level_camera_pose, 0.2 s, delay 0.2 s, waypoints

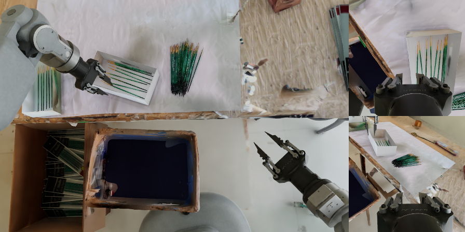R 181 704 74, -43 60 67, 69 -25 67, 36. L -255 786 243, 28 95 -13, 42 0 91, 31. Camera 858, -6 98 19, 100 6 0
R545676268457560567569475567036 L436697311528595487542500591031

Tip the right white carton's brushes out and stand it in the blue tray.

R513676276448560560523442578032 L430689309525597502516494599032
